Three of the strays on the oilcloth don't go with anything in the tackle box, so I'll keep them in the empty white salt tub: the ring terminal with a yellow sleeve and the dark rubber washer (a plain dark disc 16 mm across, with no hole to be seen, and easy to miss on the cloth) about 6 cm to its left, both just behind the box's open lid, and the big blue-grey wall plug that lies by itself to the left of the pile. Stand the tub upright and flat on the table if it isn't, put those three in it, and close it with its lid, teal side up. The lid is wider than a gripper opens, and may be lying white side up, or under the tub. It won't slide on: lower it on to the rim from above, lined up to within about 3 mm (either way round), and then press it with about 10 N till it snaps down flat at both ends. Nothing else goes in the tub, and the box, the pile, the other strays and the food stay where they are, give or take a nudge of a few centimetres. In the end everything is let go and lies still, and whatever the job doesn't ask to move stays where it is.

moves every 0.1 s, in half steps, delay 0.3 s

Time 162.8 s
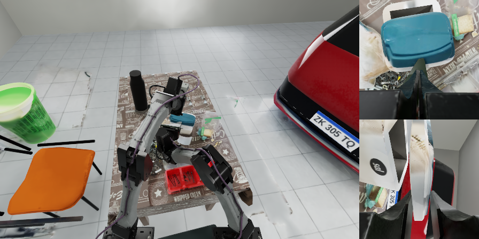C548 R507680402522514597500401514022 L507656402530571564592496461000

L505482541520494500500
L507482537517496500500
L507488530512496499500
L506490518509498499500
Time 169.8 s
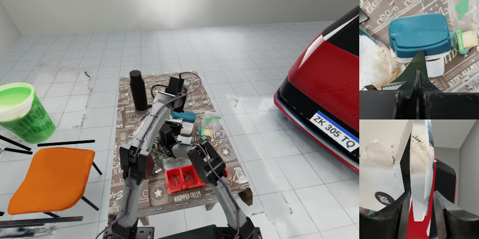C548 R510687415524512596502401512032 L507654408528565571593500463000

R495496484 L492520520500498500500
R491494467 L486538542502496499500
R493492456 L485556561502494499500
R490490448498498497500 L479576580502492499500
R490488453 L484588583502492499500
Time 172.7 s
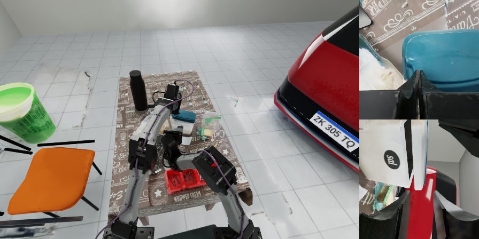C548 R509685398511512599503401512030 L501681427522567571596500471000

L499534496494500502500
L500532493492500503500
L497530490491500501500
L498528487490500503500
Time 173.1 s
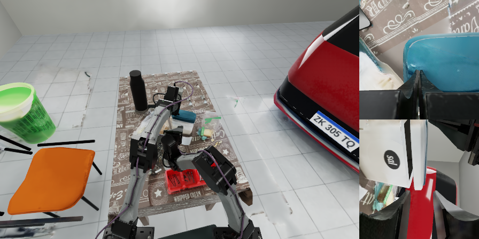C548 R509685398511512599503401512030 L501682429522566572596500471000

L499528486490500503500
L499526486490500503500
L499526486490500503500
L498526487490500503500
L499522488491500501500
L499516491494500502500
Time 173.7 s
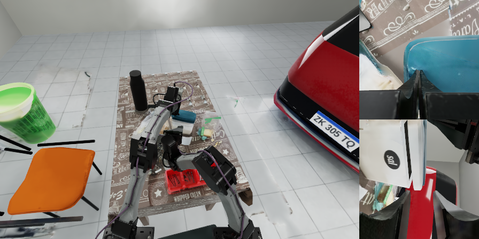C548 R509685398510512599503401512030 L501683430522565573596500471000

L500516493494500502500
L498516494494500502500
L498514494
L498514494
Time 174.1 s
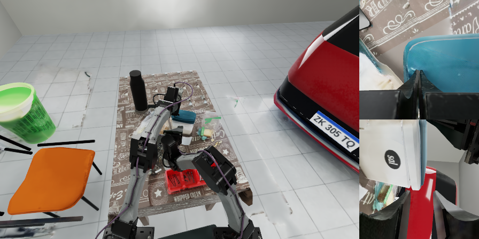C548 R509685398511512599502401512030 L501683429522566572596500471000

L498514494
L498514494
L498514494
L498514494
L498514494
L498514494
L499488491500500500500
L499462491504500499500
L522452486506504498500
L546442479510510497500
L572442473512514496500
L599442465512518496500
L615442464513524493500
L637442457512528489500
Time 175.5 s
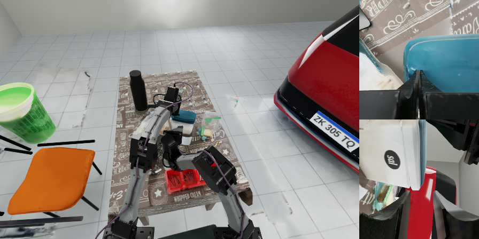C548 R509685398511512599502401512030 L501683429520565573596502472000

L643444455511532487500
L616444465509526486500
L592458473507520485500
L573466484508516487500
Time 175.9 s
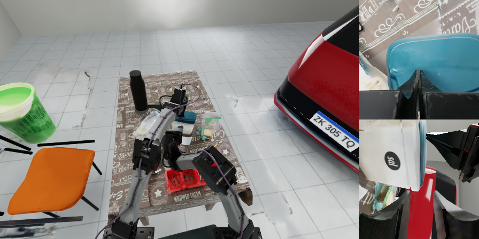C548 R509685398511512599502401512030 L513683426523564573594505466000

L557464493508512487500
L552474497506510488500
L550482498506510488500
L546490496505510489500
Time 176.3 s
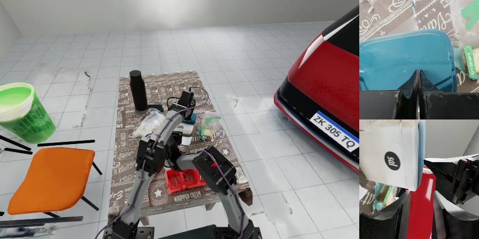C548 R509685398511512599502401512030 L520683422527566570592504460000

L544496495503510490500
L544502495501510492500
L544500495501510492500
L545506497501510492500
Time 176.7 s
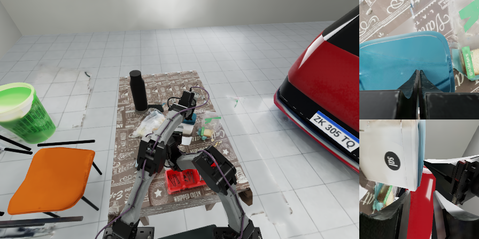C548 R509685398511512599502401512030 L521683422528565570592504460000

L544512495500510493500
L542516494499510491500
L542516494499510491500
L542516494500510493500
L542516494500510493500
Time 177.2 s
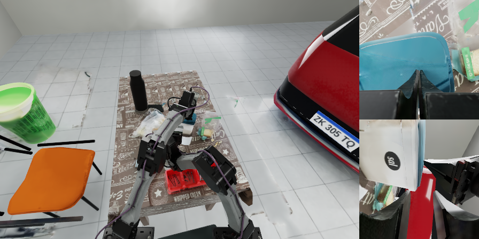C548 R509685398511512599502401512030 L521683423528565571592504460000

L542516494499510491500
L542516494499510491500
L542516494500510493500
L542516494500510493500
L542516494499510491500
L542516494499510491500
L542516494499510491500
L542516494499510491500
L542516494499510491500
L542516494500510493500
L500500500500500500500
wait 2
L504498502
L503472500506500498500
L503444498511500495500
L498416487511500495514
L494390475513502493510
L486372453506502495529
L483354436505502496520
L490354448508502494522
L500356470517502490510
L510350493528502484506
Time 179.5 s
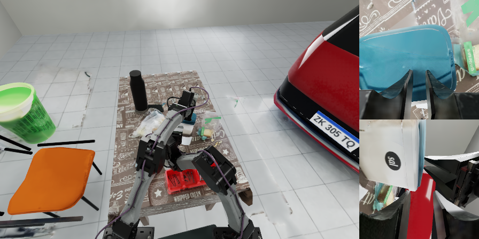C548 R509685398511512599502401512030 L518683418525571566592505460030

L514348502533502484500
L516348505534502483500
L516348508534502483500
L516352508534502483500
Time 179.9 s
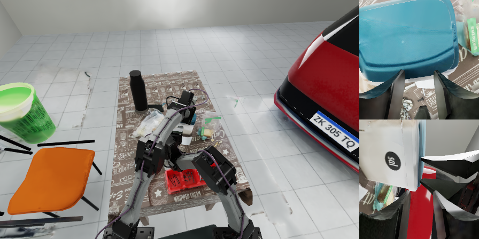C548 R509685398511512599502401512030 L516684413522576561592505460039

L510358500528502484500
L504374492523502488500
L502406496517500490500
L499442496511500495500
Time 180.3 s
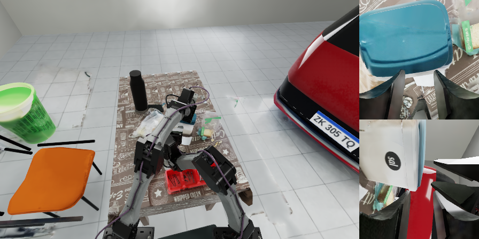C548 R509685398511512599502401512030 L517675412525572565591505460039

L500466497506500495500
L500472497
L500472497
L499472498
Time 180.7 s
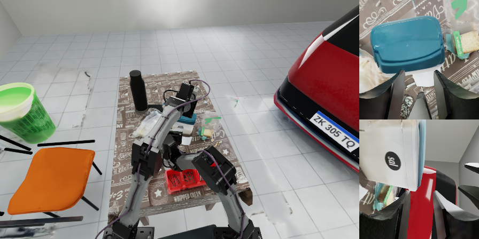C548 R509685398511512599502401512030 L517667412527567569591504460039

L499472498
L499476498
L500484500
L500494503
hold
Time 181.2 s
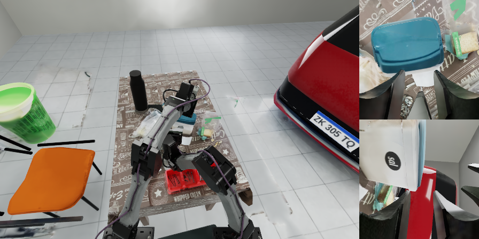C548 R509685398511512599502401512030 L517664412528566570591504460039

L500504503
L500504503
L500504503
L500504503
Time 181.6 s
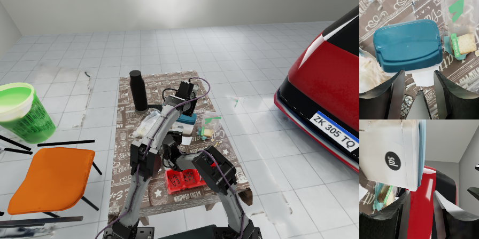C548 R509685398511512599502401512030 L517662411528565570591504460039

L500504503
L500504503
L500504503
L500504503
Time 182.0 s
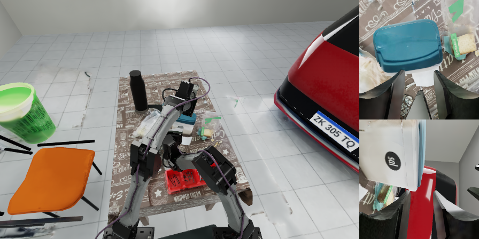C548 R509685398511512599502401512030 L517662411528565570591504460039

L500504503
L500504503
L500504503
L500504503
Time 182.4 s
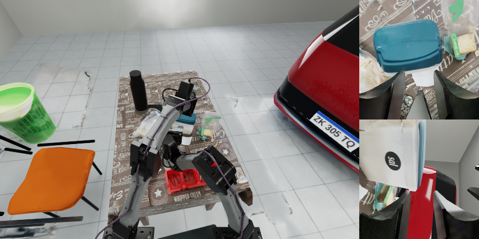C548 R509685398511512599502401512030 L517662411528565570591504460039

L500504503
L501504502
L501504502
L501504502
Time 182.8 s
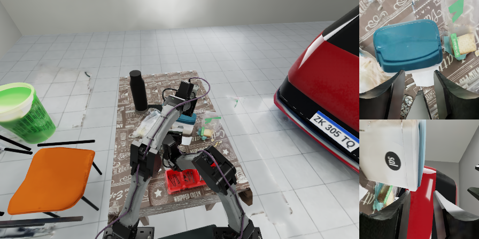C548 R509685398511512599502401512030 L517662411528565570591504460039

L501504502
L501504502
done
